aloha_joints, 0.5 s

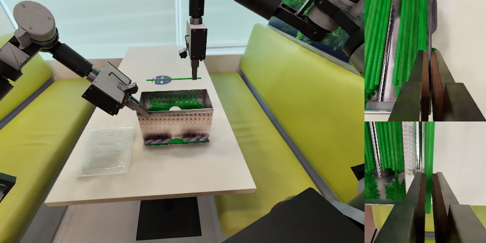R joints 22 74 7 -53 100 113 -28, 632 -318 202, -1 0 -100, 93 -38 -1, 4. L joints -7 112 -38 -42 -98 89 44, 559 -110 155, -26 -62 -74, -92 38 0, 2. Torso joints 447. Base. Head -27 40. Camera 127 -28 469, 70 -33 -64, -44 -90 -1
[-0.119, 1.963, -0.661, -0.731, -1.714, 1.549, 0.769, 0.03, 0.382, 1.284, 0.119, -0.921, 1.745, 1.971, -0.492, 0.06, 0.447, 0.000, 0.000, 0.000, -0.463, 0.695]

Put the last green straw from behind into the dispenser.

[-0.119, 1.963, -0.661, -0.731, -1.714, 1.549, 0.769, 0.00, 0.352, 1.219, 0.116, -1.217, 1.809, 1.897, -0.263, 0.00, 0.447, 0.000, 0.000, 0.001, -0.462, 0.693]
